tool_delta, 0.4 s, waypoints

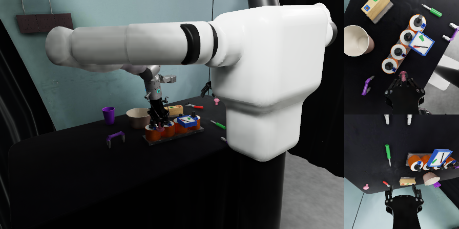R 175 358 1110, -37 88 30, -81 -15 -57, 71. L -54 415 896, 11 96 26, 90 2 -44, 14. Camera 525, 0 39 92, 100 1 0

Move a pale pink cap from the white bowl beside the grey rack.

R501500500500500500501 L473523533497500509486
